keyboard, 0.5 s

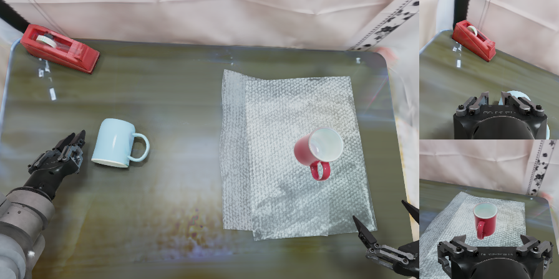R 365 528 -8, -21 59 78, 96 -1 27, 102. L -228 609 141, 11 62 78, 92 -36 16, 25. Camera 699, 8 97 22, 100 -9 0

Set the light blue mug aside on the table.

L> d34 f8 s55 e15 l2 z77
